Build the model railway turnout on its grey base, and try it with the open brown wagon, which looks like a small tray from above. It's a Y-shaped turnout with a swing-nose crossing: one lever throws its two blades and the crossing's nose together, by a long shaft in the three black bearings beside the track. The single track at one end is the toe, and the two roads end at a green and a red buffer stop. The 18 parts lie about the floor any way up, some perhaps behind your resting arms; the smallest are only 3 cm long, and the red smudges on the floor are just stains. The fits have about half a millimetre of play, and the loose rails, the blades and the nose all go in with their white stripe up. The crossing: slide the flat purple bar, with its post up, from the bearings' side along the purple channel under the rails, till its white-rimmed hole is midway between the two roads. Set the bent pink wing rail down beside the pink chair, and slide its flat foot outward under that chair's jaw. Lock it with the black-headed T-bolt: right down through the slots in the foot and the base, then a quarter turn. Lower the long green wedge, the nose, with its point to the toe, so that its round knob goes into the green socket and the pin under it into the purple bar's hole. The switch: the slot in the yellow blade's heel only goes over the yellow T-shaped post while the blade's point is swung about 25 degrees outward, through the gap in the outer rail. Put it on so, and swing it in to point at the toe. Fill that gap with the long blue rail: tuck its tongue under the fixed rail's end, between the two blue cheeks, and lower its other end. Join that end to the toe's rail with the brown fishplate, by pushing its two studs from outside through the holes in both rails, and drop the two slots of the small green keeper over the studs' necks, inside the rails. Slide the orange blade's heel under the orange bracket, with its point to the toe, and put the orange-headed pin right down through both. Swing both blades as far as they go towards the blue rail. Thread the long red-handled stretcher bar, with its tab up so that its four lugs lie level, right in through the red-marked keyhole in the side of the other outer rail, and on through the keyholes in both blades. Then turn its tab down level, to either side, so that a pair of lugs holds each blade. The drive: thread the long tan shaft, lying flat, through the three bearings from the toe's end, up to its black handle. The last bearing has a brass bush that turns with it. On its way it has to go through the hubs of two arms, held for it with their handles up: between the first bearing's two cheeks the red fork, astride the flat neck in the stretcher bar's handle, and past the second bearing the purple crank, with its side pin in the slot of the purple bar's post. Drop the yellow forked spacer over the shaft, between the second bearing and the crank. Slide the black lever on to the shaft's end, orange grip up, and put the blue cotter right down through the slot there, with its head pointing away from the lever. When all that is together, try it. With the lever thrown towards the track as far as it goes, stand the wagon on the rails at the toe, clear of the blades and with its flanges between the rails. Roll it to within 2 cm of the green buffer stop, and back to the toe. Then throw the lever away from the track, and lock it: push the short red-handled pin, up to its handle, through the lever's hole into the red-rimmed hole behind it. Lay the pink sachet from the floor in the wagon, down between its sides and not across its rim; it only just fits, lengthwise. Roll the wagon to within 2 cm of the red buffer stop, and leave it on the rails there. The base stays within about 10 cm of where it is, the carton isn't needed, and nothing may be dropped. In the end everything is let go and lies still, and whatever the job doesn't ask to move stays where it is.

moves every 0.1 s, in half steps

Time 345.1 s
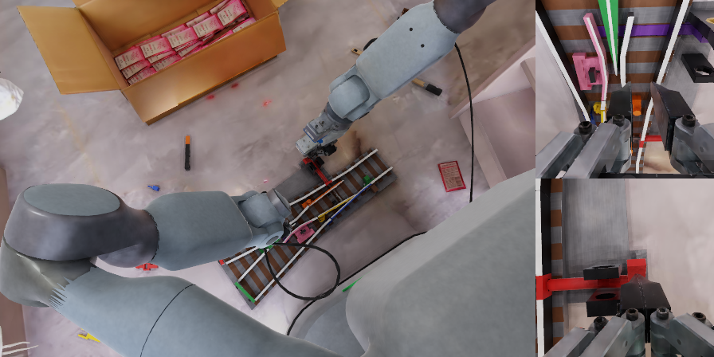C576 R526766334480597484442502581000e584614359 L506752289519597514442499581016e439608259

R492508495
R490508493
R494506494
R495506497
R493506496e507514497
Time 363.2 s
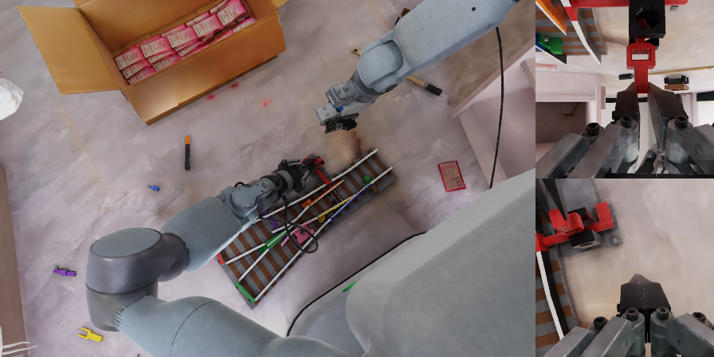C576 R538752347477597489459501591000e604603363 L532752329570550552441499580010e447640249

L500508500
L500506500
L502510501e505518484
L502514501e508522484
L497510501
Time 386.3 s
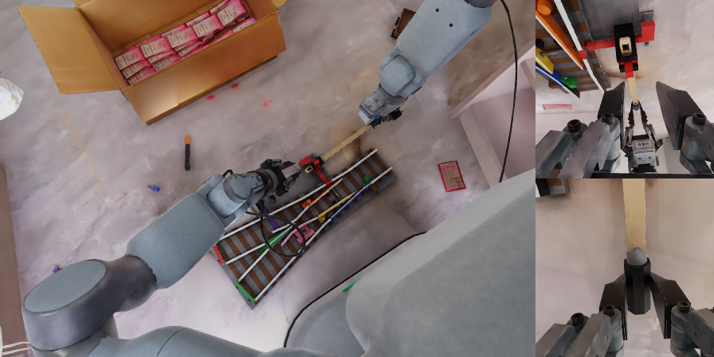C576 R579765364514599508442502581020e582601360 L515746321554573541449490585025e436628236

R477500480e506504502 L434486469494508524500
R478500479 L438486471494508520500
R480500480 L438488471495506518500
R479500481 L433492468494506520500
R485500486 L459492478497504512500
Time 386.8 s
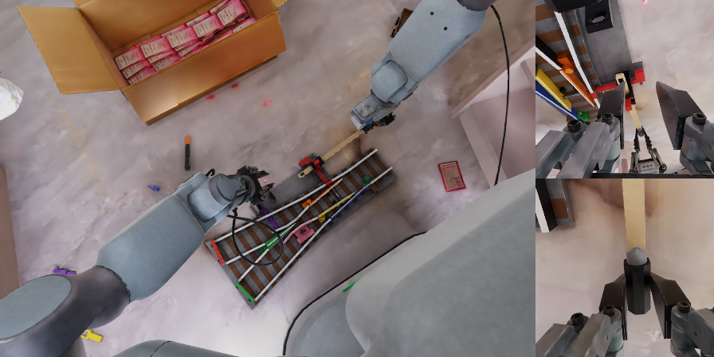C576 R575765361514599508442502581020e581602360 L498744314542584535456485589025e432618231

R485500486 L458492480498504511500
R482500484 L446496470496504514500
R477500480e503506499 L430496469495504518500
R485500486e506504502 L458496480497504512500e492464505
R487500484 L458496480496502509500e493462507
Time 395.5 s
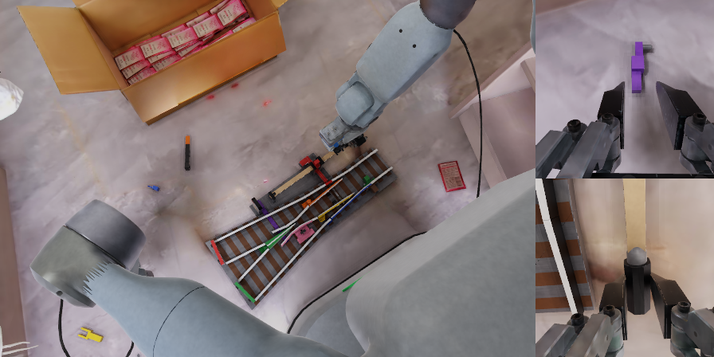C576 R555765346514599506443503582020e573606357 L368763255429571506509500600025e442622258

hold
hold
L496514499
L491526499
L496522499
L498520503
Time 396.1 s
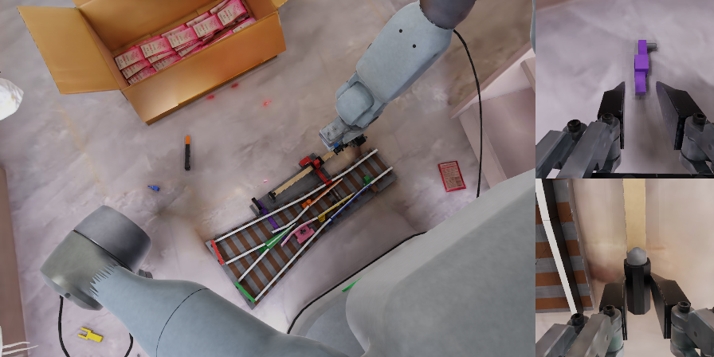C576 R555765346514599506443503582020e572606357 L366766254429570506509500600025e443625257

L496522502
L497524501
L500516500
L499512504
L498514503
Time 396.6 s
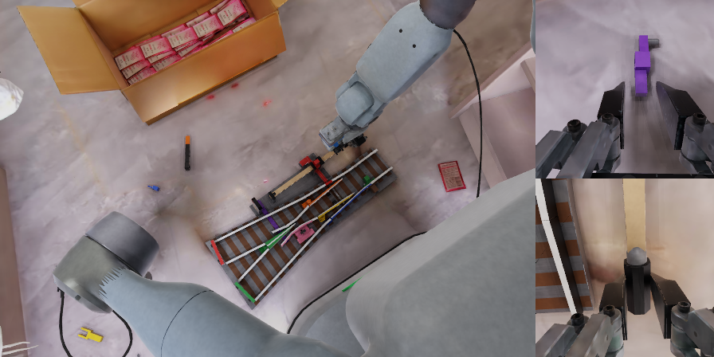C576 R555765346514599506443503582020e572606357 L364770254429570506509500600025e444630256

L499512502
L499512502
L497516501
L499514502
L502508501
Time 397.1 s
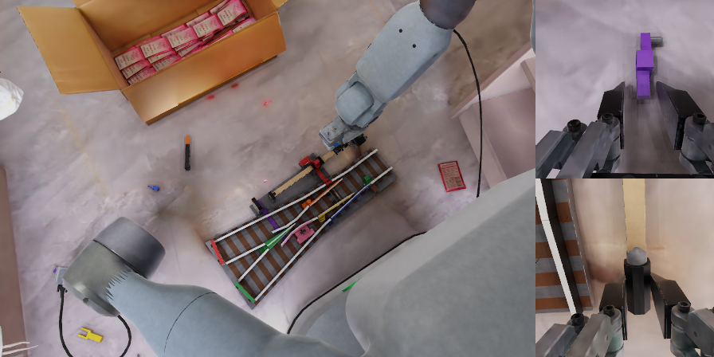C576 R555765346514599506443503582020e572606357 L363772254429570506509500600025e445633255

L503504502
L503504502
L504504501
L504502501501502498475
L504502501501502498475
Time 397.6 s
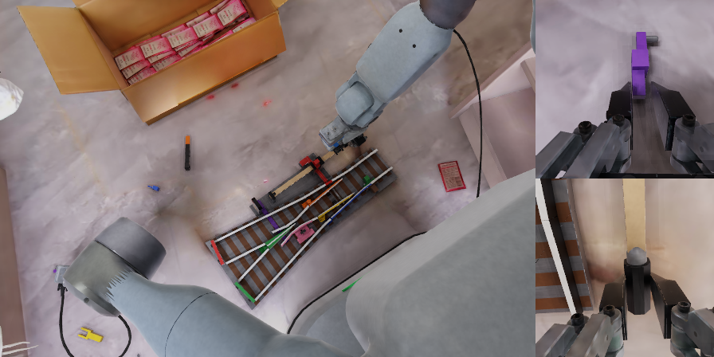C576 R555765346514599506443503582020e572606357 L363772255429570507510500600013e445633254

L502502497498500499485
L503502495498498499492
L502500497500500500492
L503500499500500500492
L504502498
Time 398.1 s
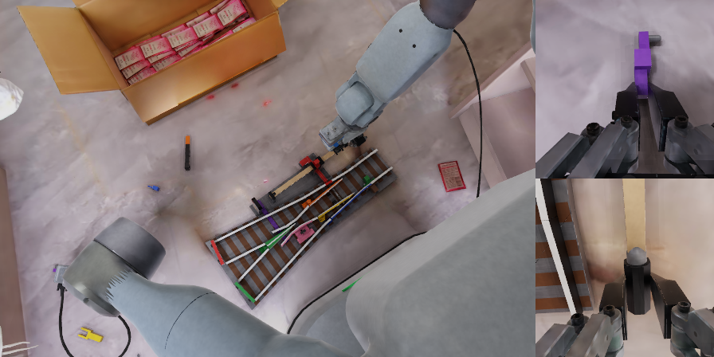C576 R555765346514599506443503582020e572606357 L363772255429571507510500600010e445632255

L503502495
L504502498
L504502498
L504502498
L504502498
L504502498
L504502498
L504502498
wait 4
L525490514505498489492
L549478527507494478492
L556472532508492477492
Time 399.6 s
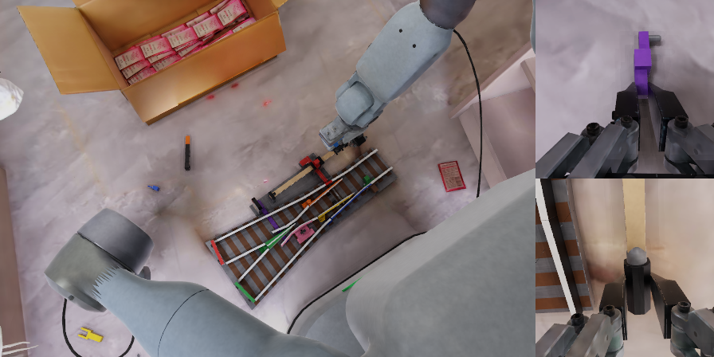C576 R555765346514599506443503582020e572605357 L370770259436577507507496600010e443625256

L557476530509492475492
L564484527511492472492
L549486524510492478492
L550486525509492479492
L559486527511490476492
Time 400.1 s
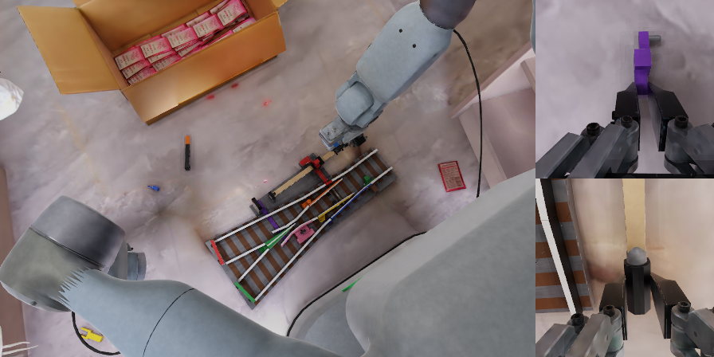C576 R555765346514599506443503582020e572605357 L385767266454588511498487599010e438612257

L553488525510490478492
L551486524509488479492
L559484527510488478492
L555484526510488480492
L555482522510486480492
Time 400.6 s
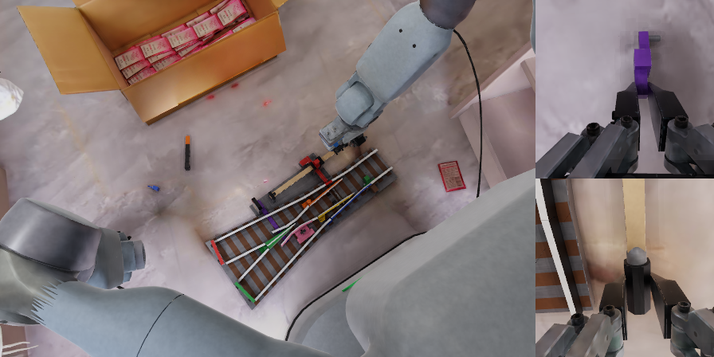C576 R555765346514599506443503582020e572605357 L399763272470594515485480597010e435603254

L562482521511486479492
L557482523512486482492
L560480522511484483492
L563476524512482482492
L561478523514484483492
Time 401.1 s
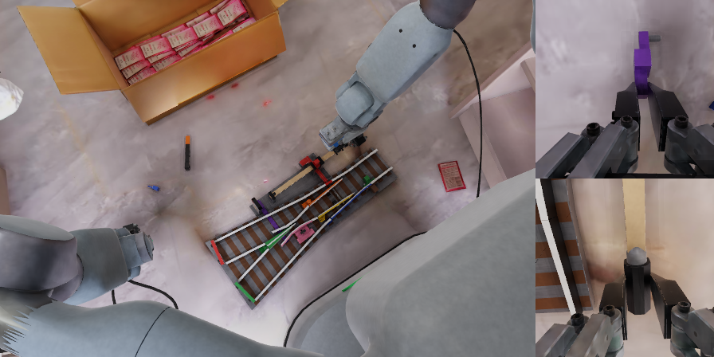C576 R555765346514599506443503582020e572605357 L415758278483596521468474591010e433596249

L558476521514484485492
L565476521514482485492
L564476523513482487492
L563476524515482488492
L565476525517482489492
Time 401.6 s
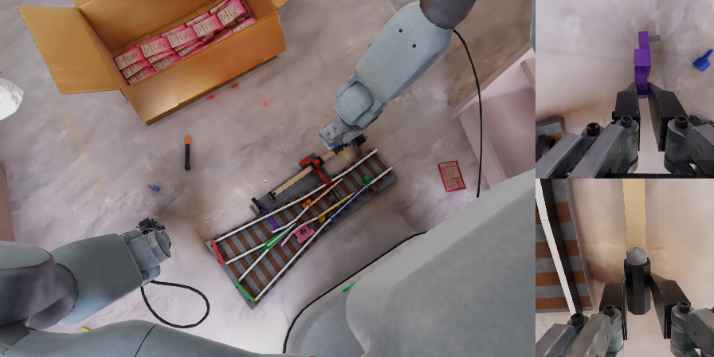C576 R555765346514599506443503582020e572605357 L430753284489594531451467581010e430593242

L564478523517482489492
L567480525517482489492
L569482526518482490492
L566486524517484489492
L565488521517482489492
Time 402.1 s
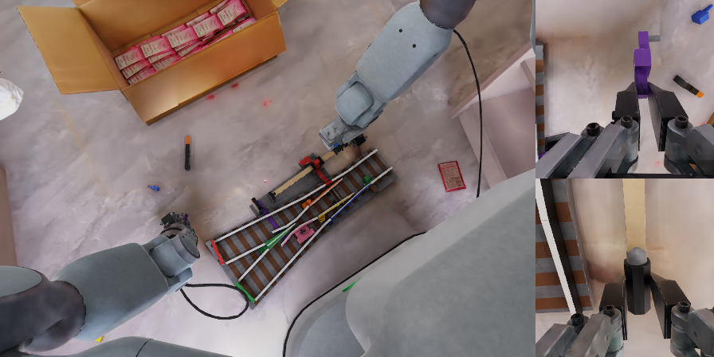C576 R555765346514599506443503582020e572605357 L445748292490589544436460566010e429596236

L565486528519480489492
L562490521517484489492
L560492522518484490492
L562494529521480490492
L556498520517484489492e504546486
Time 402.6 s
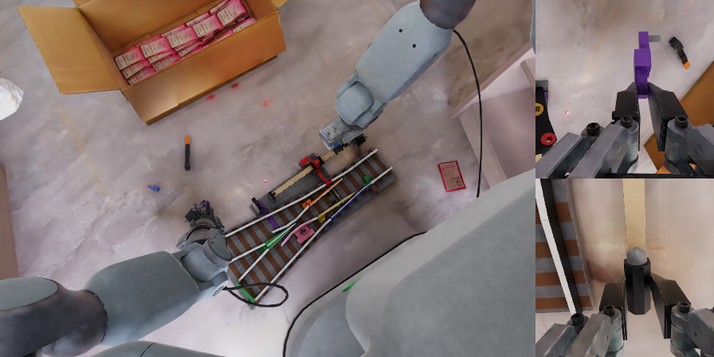C576 R555765346514599506443503582020e572605357 L459745299489581557424456548010e429605233

L557500523517484489492e507550490
L557496530522480488492
L552500519515486491492
L552504519515484488492
L557504530521478485492
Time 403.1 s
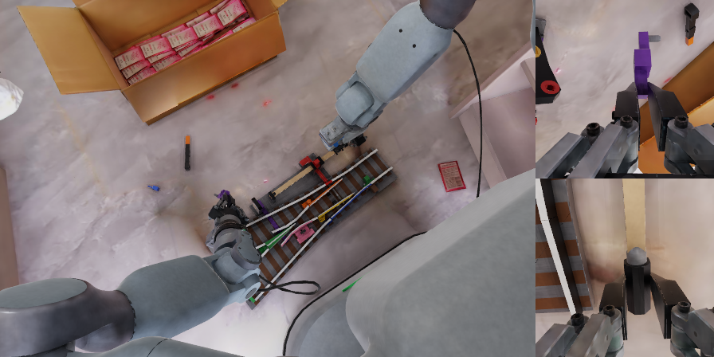C576 R555765346514599506443503582020e572605357 L472744306486572568414458527010e432617234

L541506517514486490492
L535512513513484492492
L536508526519476489492
L554516523519472481492
L545516519518470483492e538576496
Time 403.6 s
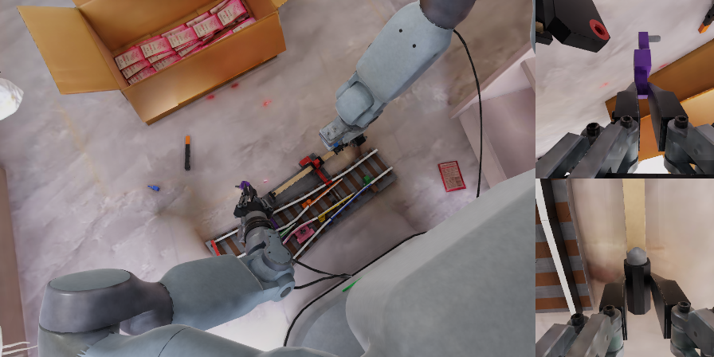C576 R555765346514599506443503582020e572605357 L484745312480562576406467503010e439633237

L536516514516470482492e538570489
L532516509513470480492
L521516501509468482492
L517514499508466481492
L514510490505466482492
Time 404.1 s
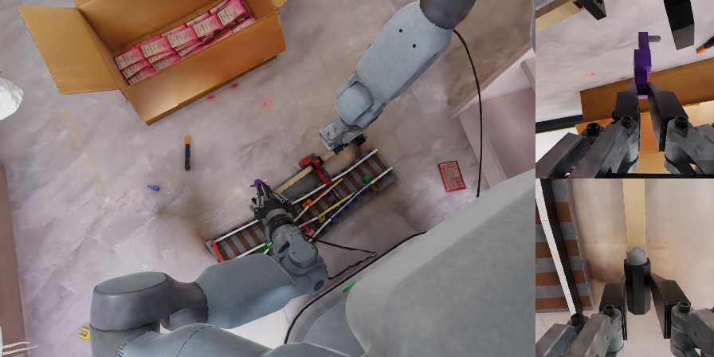C576 R555765346514599506443503582020e572605357 L491748313469559574405485473010e447647235

L509502487502466482492e527542463
L505506482499466483492e525540454
L501510479498464482492
L508510481495474485492
L517506489495486490492e516520472
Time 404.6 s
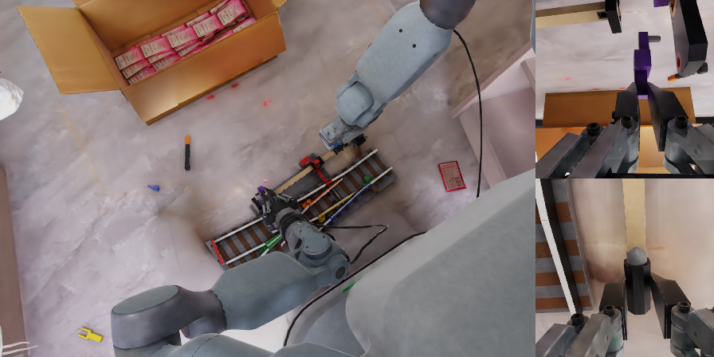C576 R555765346514599506443503582020e572605357 L493749309459566564414496449010e453654229

L512506489495490492492e516520465
L509506487495490492492
L506506487496492495492
L508504488496492495492
L511504490497494493492e514514475
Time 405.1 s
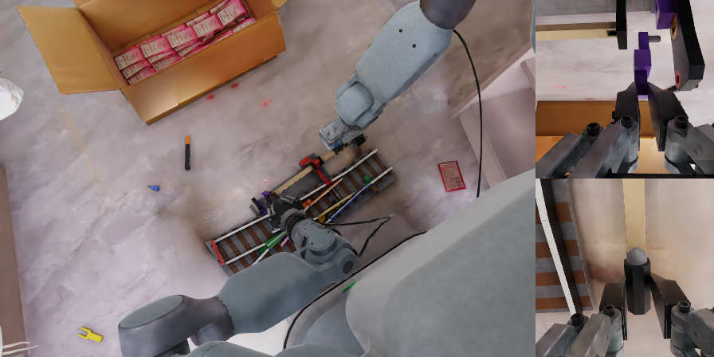C576 R555765346514599506443503582020e572605357 L496751307459570558418499443010e456657225

L507500497e510512473
L499502494
L495502497
L497500498
L497500498
L497500498
L497502498
L497502498
L497502498
L497500498
L497500498
L497500498
hold
